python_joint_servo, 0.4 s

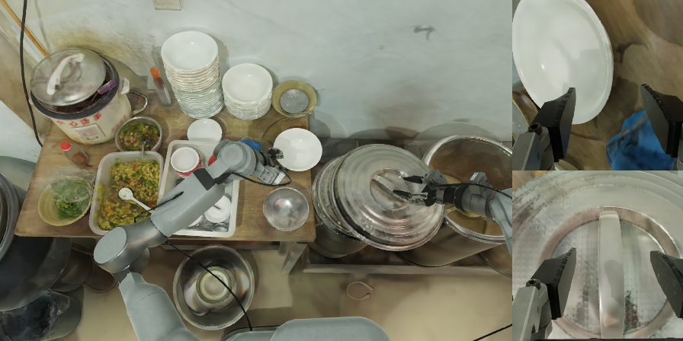R joints -119 4 83 97 56 -26 -50, 481 -370 141, 49 52 -70, 73 -68 0, 58. L joints -5 -57 33 -94 19 9 70, 588 6 106, 40 -39 -83, -61 56 -56, 48. Camera 103 88 1095, 42 -1 -91, -3 -100 0
right.servo_j([-2.073, 0.078, 1.453, 1.691, 0.974, -0.456, -0.881])
right.gripper.move(0.058)
left.servo_j([-0.087, -0.987, 0.584, -1.643, 0.332, 0.163, 1.213])
left.gripper.move(0.048)

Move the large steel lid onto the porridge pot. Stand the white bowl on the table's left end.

right.servo_j([-2.076, 0.054, 1.450, 1.668, 0.969, -0.454, -0.896])
left.servo_j([-0.122, -0.999, 0.646, -1.609, 0.317, 0.137, 1.188])
left.gripper.move(0.047)
